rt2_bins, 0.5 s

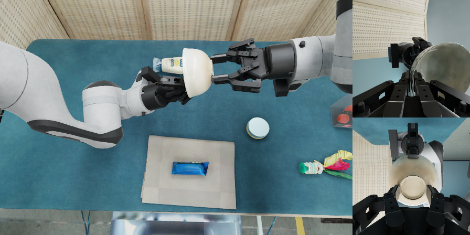R 480 -91 345, -1 97 -23, -100 -1 0, 46. L 479 -47 275, 1 -87 49, 0 49 87, 5. Camera 153 -6 775, 42 1 -91, 4 -100 0

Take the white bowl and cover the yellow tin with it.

0 128 119 135 110 129 129 236 127 139 123 122 129 128 75
